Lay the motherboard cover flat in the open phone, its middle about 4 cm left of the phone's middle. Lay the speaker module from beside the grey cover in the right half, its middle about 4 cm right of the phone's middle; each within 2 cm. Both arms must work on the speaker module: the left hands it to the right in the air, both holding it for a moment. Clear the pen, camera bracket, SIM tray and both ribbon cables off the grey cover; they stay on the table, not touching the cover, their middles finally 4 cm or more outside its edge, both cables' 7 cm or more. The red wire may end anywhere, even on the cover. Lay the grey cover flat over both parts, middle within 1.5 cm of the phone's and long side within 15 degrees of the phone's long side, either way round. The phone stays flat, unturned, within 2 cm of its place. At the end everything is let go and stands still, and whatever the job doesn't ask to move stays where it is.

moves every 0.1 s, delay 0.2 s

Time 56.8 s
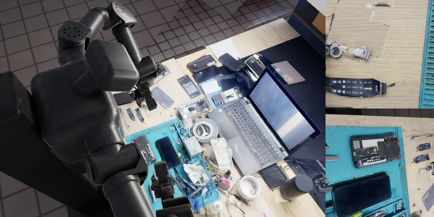C560 R494771327484575564597499525033e502661237 L472797431499600500411499454031e438686475

L542505548501480499540
L535513542501484499540
L524518527500489500528
L510523511500495501517
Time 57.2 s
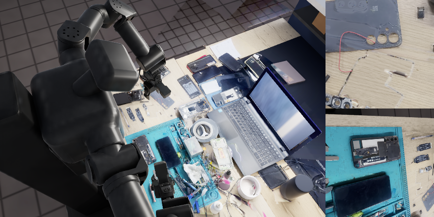C560 R494771327484575564597499525033e502661237 L485797447500600500424500435067e438684476

L503525503500499500507
L498516498
L496507500
hold
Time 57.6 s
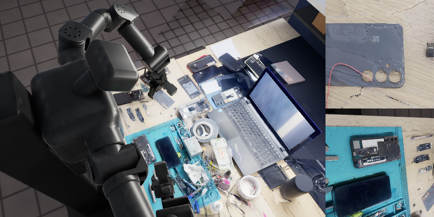C560 R494771327484575564597499525033e502661237 L489805452500600500428500430089e441688473

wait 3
L500501499
L501502500
L501501500500500500479
L500500500500500500479
L499500500500500500484
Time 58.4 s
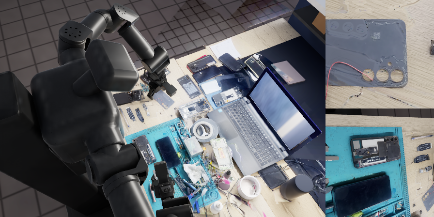C560 R494771327484575564597499525033e502661237 L490806452500600500428500430086e441688473

L499501500501500500494
L500500500501500500494
L500500500500500500494
L499494500500500500504
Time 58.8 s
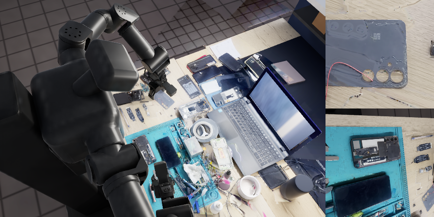C560 R494771327484575564597499525033e502661237 L490806452500600500428500430075e441688473

L499488500
L501484500
L503482501
L503488501
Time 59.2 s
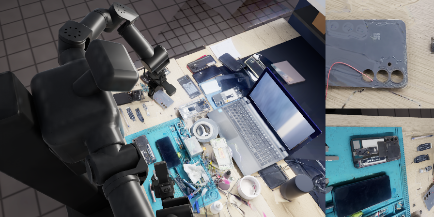C560 R494771327484575564597499525033e502661237 L489803451499600500428500430074e440687474

L503494501
L501498500
hold
hold
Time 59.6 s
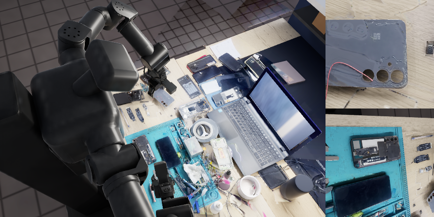C560 R494771327484575564597499525033e502661237 L489800452500600501428500430074e440685475

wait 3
L498496489
L495493479
L492489462
L489487452
L489489444499504500500
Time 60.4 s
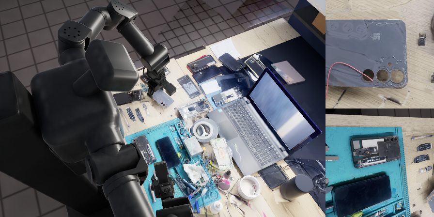C560 R494771327484575564597499525033e502661237 L488797446500600501429501430074e440686474

L488492445499506500500
L487496443499508500500
L487500443499509500500
L486502442499509500500
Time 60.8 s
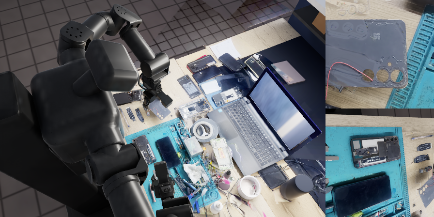C560 R494771327484575564597499525033e502661237 L483793426500600501426501433074e444691471

L486502443499509500500
L485502443499510501500e529513473
L486502443499509501500e533509470
L489501448500510500500
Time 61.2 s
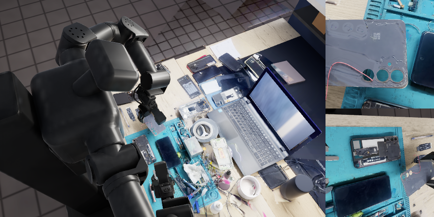C560 R494771327484575564597499525033e502661237 L477793401499600500417500443074e453700460

L489501447500510499500
L487503449500509500500
L486505453500509501500e525507462
L492514471500505500500e516504473
